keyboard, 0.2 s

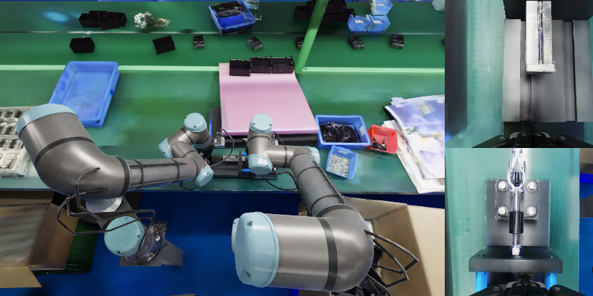R 123 951 454, -2 100 0, -1 0 -100, 0. L -63 997 493, 13 99 -1, -2 -1 -100, 0. Camera 1039, 0 87 49, 100 0 0

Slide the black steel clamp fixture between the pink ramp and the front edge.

R> a23 f9 j1 L> a20 f13 s1 j1
